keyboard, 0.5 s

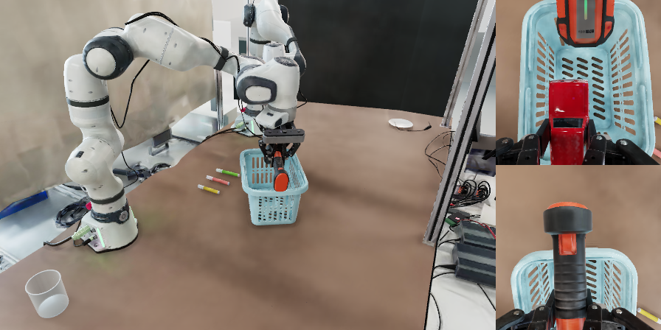R 100 579 1012, -2 99 11, -100 -1 -6, 33. L 105 589 1221, 3 96 -29, -100 1 -5, 44. Camera 857, 0 50 86, 100 0 0

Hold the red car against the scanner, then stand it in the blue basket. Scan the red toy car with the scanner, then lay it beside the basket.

R> w10 e3 x33 L> a11 s8 q1 x40
